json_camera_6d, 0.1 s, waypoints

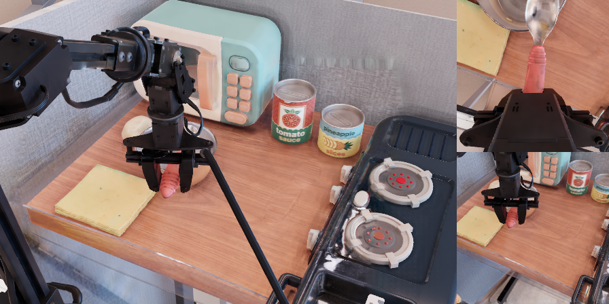R -69 31 678, 0 79 61, 100 4 -5, 23. Camera 548, 0 -78 -62
{"arm": {"position": [-0.069, 0.031, 0.678], "rotation": [0.061, -0.610, 0.790, 0.998, 0.039, -0.046], "gripper": 0.023}}

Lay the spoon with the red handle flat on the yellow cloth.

{"arm": {"position": [-0.129, 0.019, 0.667], "rotation": [-0.100, -0.621, 0.777, 0.995, -0.063, 0.078], "gripper": 0.000}}
